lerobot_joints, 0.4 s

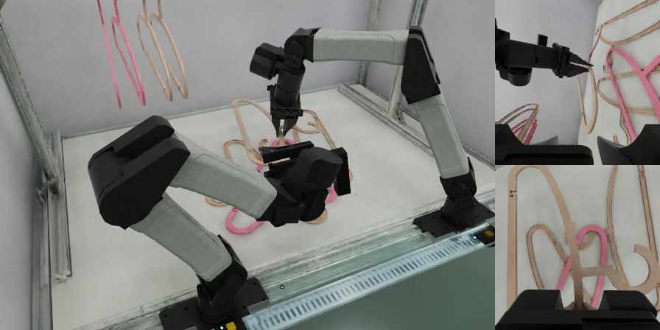R joints 44 122 117 -71 20 65, 338 -6 121, 40 -9 -91, -38 -92 -8, 12. L joints -87 60 19 20 -69 59, 182 118 163, 95 -28 -13, -17 -15 -97, 58. Camera -414 422 629, 75 -33 -58, -41 -91 0
{"right_j1.pos": 44.4, "right_j2.pos": 122.3, "right_j3.pos": 117.4, "right_j4.pos": -71.3, "right_j5.pos": 20.1, "right_j6.pos": 65.0, "right_grip.pos": 16, "left_j1.pos": -86.8, "left_j2.pos": 59.9, "left_j3.pos": 19.1, "left_j4.pos": 19.9, "left_j5.pos": -69.3, "left_j6.pos": 59.3, "left_grip.pos": 78}

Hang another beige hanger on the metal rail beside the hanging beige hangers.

{"right_j1.pos": 44.4, "right_j2.pos": 123.0, "right_j3.pos": 117.7, "right_j4.pos": -71.5, "right_j5.pos": 20.0, "right_j6.pos": 65.0, "right_grip.pos": 0, "left_j1.pos": -92.4, "left_j2.pos": 72.5, "left_j3.pos": 15.5, "left_j4.pos": 31.5, "left_j5.pos": -75.7, "left_j6.pos": 72.2, "left_grip.pos": 77}
